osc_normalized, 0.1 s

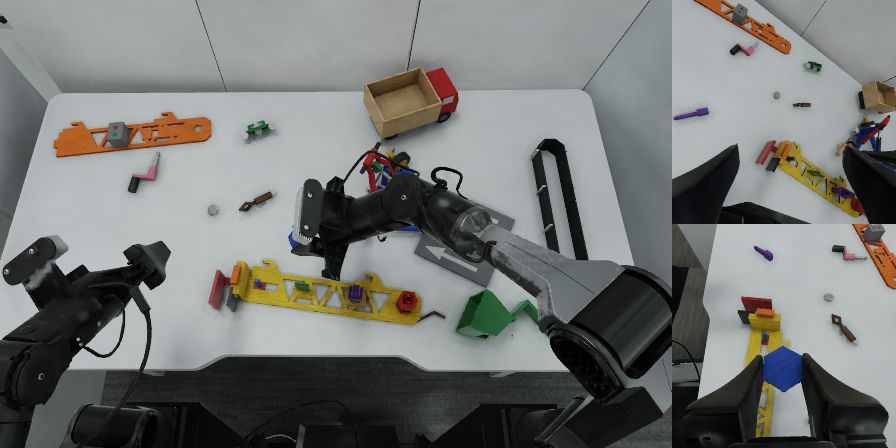R 275 66 165, 5 70 -71, 100 -3 4, 31. L 197 272 259, 69 -11 -72, 34 -83 45, 90. Camera 2 -3 847, 40 2 -92, 1 -100 -2

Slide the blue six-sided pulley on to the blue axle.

[-0.035, 0.076, -0.046, -0.004, 0.001, 0.061, 1.00, 0.000, 0.000, 0.000, 0.000, 0.000, 0.000, -0.81]
